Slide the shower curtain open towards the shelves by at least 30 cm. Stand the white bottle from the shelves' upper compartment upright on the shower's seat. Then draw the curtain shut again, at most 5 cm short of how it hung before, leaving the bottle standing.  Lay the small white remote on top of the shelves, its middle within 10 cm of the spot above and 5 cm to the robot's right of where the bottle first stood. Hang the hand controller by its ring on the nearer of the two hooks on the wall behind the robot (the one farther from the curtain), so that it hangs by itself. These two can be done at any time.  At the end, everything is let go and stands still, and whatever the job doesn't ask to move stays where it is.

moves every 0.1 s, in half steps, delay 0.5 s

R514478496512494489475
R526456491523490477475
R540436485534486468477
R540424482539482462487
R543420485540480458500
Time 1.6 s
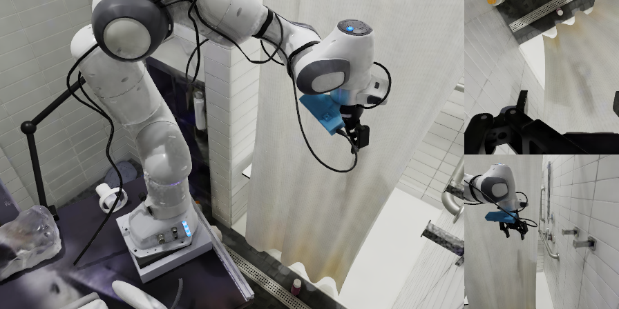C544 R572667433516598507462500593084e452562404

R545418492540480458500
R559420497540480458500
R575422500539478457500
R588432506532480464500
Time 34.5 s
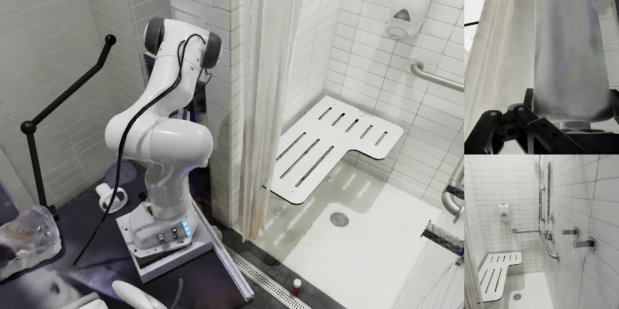C544 R466771556563570534447506584074e462622489

R553472443504506496490e553470477
R562476437503508497490
R548474449504506498490
R550476450504506498490
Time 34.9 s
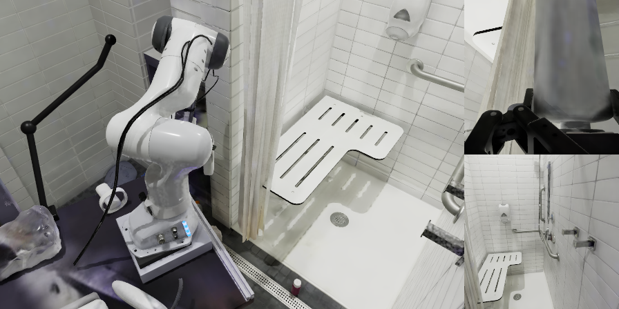C544 R474773546565571529452509587074e468622488

R554478449504504498490e557476473
R562480446503506497490e561480471
R551478455504504496490
R554482454504506498490
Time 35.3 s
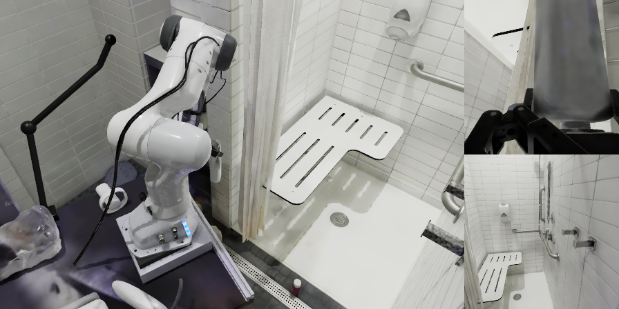C544 R483775537567571524456512589074e473621487

R554484454503504497490e561488468
R561488450503504497490e565492467
R550488459
R553494459503504497490
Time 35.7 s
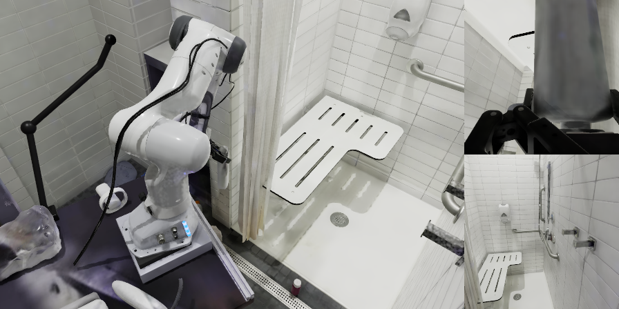C544 R491777529568571519460514590074e480622485

R556496461503504497490
R566498460503504497490e564504461
R552496469e563504462
R559498467503502497490
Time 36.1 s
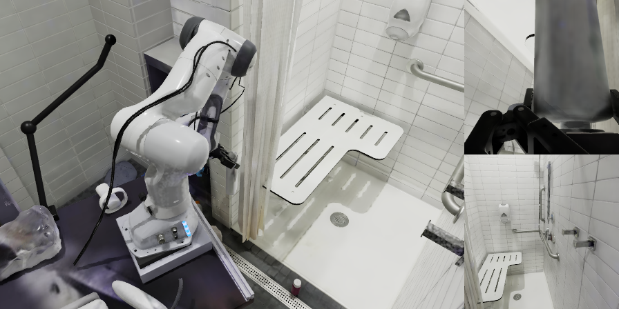C544 R501778522569571515463517592074e487622482

R563500468501502499490
R571502469503502497490e565510454
R556498480e558508456
R564502488
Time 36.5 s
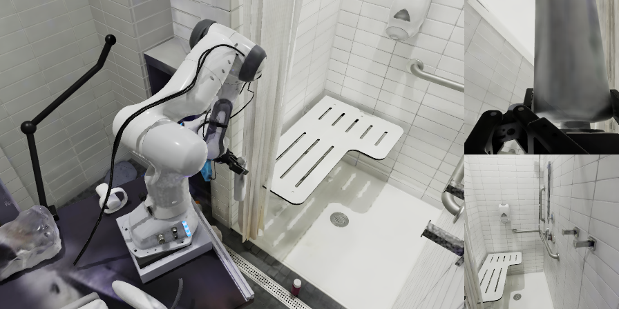C544 R510780516570571511467518593074e494623478

R571504496505500497490
R581506503505500497490
R564504506505498497490e551520455
R567508512507496498490e552524450
